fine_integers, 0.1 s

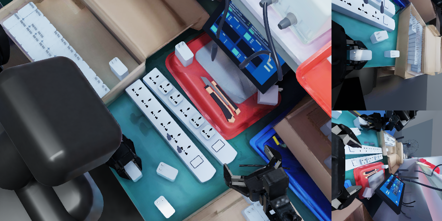R 389 -153 168, 17 91 -38, 98 -19 0, 107. L 137 -10 38, 5 -66 -75, -100 -8 0, 31. Camera 128 -190 1200, 15 22 -96, 82 -57 0
38876,-15309,16777,-16533,-13613,-11103,10660,13723,-1029,3801,18817,-17402,7063,3077

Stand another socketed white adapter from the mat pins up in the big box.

38883,-15315,16784,-16564,-13605,-11108,10660,13698,-1037,4011,18800,-17396,7080,1924
